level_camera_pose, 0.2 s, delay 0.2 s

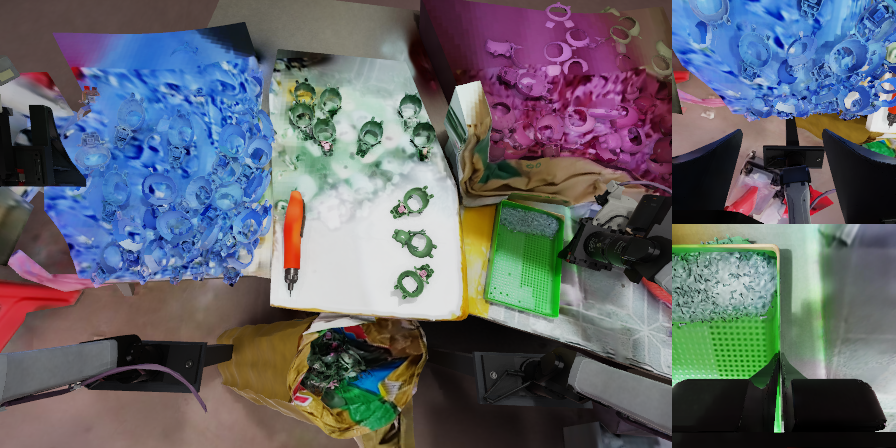R 523 668 169, 13 89 43, 95 1 -30, 2. L -430 394 216, 0 90 44, 100 0 -1, 87. Camera 705, 0 94 34, 100 0 0
R631667292513589543595501470002 L392599304500590544600500499087

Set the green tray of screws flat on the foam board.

R630659292509589545597503475000
